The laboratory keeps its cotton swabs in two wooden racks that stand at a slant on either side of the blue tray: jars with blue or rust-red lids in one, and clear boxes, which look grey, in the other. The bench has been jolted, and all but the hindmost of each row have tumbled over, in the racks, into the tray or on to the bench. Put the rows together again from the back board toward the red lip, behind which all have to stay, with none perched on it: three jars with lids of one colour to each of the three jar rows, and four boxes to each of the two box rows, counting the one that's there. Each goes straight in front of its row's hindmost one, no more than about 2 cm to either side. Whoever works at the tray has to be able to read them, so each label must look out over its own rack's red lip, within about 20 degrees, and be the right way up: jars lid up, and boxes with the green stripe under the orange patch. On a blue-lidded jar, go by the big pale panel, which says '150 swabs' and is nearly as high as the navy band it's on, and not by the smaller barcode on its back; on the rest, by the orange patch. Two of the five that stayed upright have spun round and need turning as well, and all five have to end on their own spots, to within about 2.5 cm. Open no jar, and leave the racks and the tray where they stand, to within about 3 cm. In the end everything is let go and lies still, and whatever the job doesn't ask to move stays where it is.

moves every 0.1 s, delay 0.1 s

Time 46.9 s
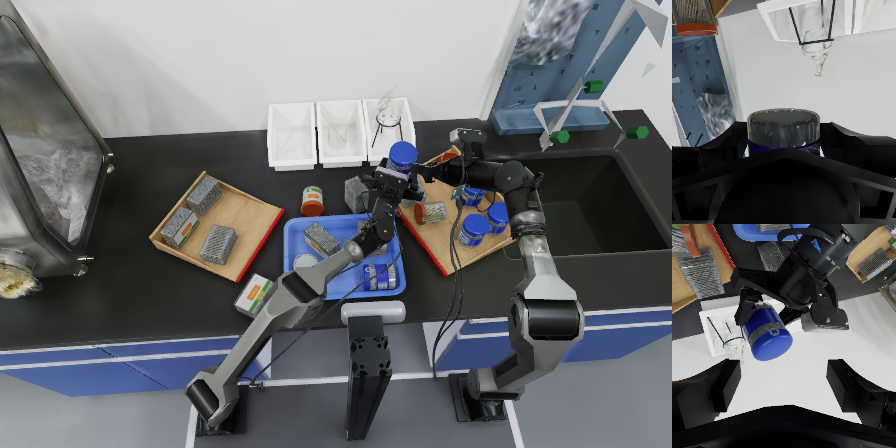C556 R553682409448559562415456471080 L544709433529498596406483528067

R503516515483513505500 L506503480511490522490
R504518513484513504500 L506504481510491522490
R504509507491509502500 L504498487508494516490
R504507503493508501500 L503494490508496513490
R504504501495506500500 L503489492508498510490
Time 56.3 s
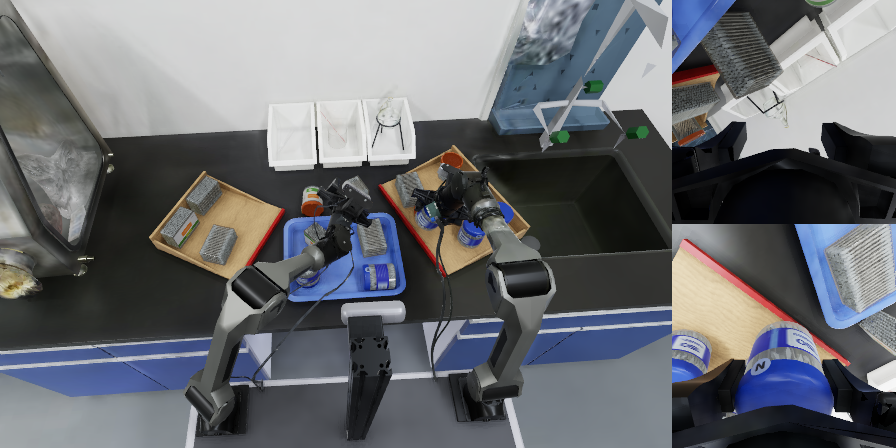C556 R566727405490595530409479536070 L506719425518527595419449530073

R520517480494503488490 L462513519491498498500
R523518478493503487490 L460514520489499497500
R519515483495502489490 L466513516491498497500
R518514484495501490490 L465512515491497497500
R518513483495501490490 L462511515491497496500
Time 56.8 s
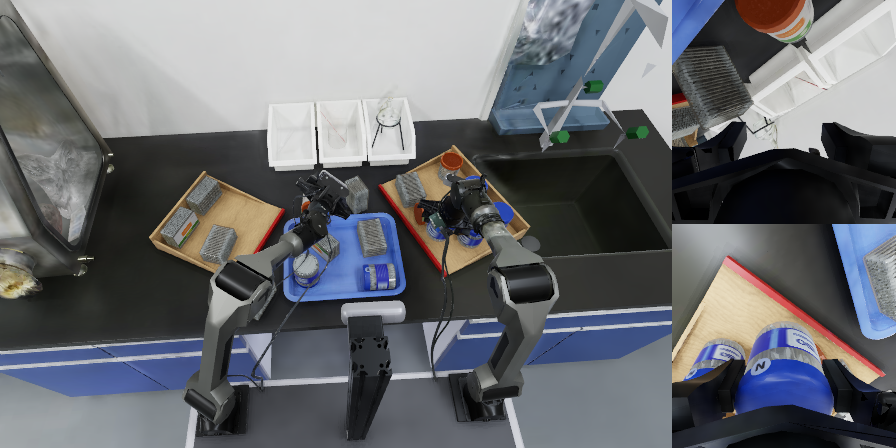C556 R572731399501596526409490541070 L494722432518536591419453535073

R520514483495501489490 L459511516490498495500
R516513486495501490490 L466508514492497495500
R511510491496500492490 L464507513492497494500
R508508494497499494490 L461507512491497494500
R507508494497498495490 L458508511490498493500
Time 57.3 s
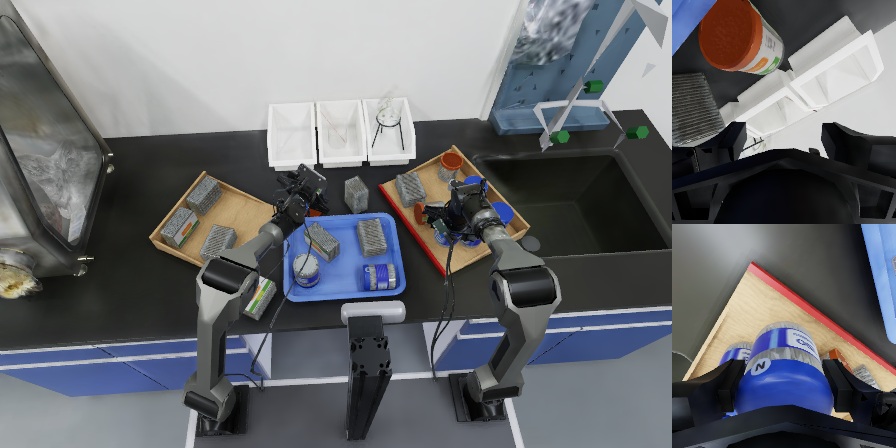C556 R575732396507597524410496544070 L481725436520545587419458540073

R507508494497498495490 L465506509492497494500
R507508494497498495490 L464505507492497493500
R505507496497499496490 L461505506492497492500
R503505498498499497490 L458505505491498491500
R502504498 L466504505493497492500
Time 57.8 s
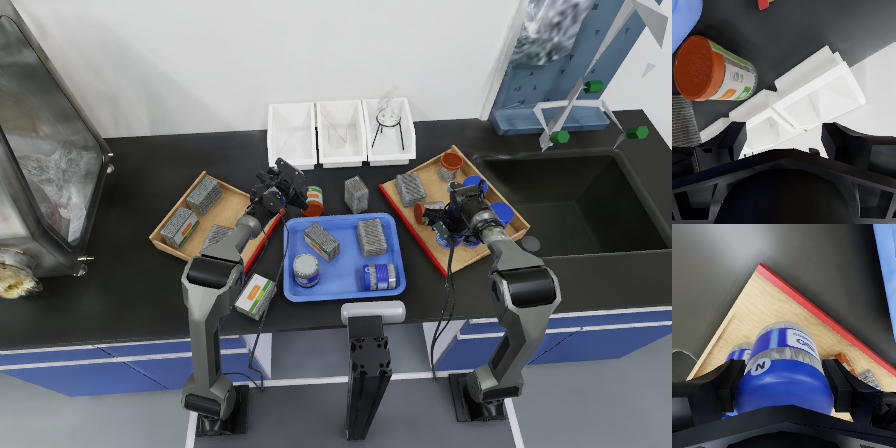C556 R577733395510597523409500542070 L465727438521553582418464545073

R501504498 L466503503493497490500
R501503498 L464503501492497489500
R500502499 L462505499490498489500
L470503499492497489500
L469503498492497489500
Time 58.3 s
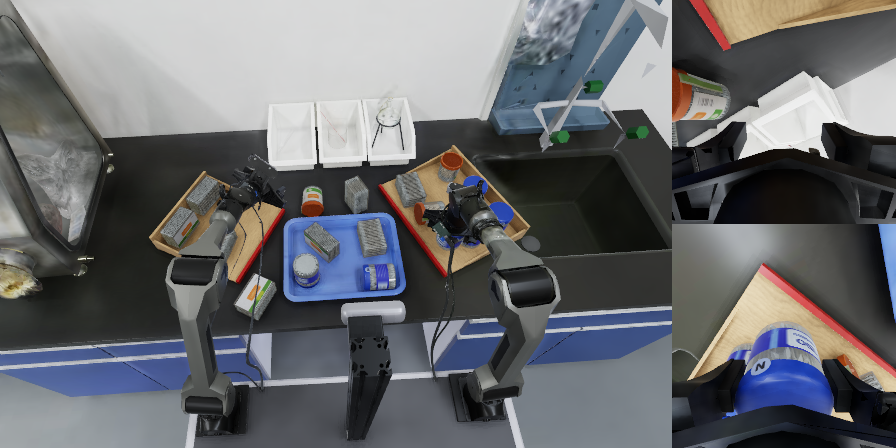C556 R577734395511597523409501542070 L451727438523558578417470546073

L466504496492498489500
L464504495491499487500
L472504496493498488500
L472505496493498489500
L470507495493499488500
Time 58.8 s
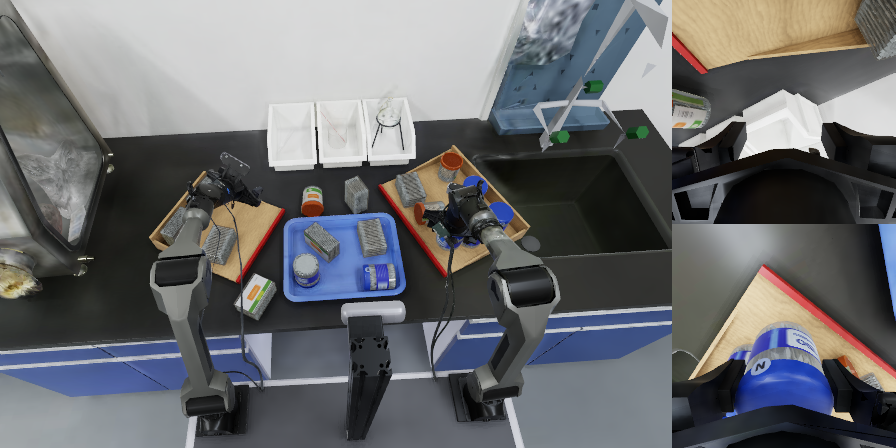C556 R577734395511597522409501542070 L434726437524562574415477547073

L466508494491499487500
L475509495493499487500
L474509496493498487500
L472509497494498486500
L469509496494499485500
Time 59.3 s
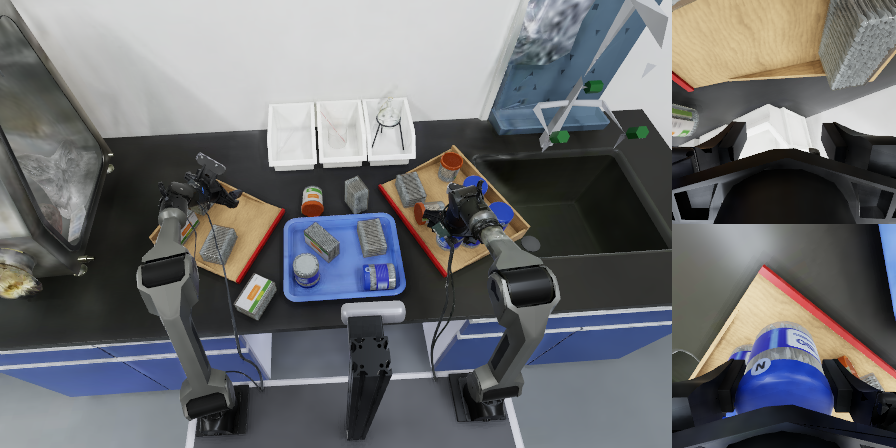C556 R577734395511597522409501542070 L421727434527566570414483549073

L478508497495499486500
L477507498496499486500
L478506499497499487500
L480506500497500486500
L483505500497500486500
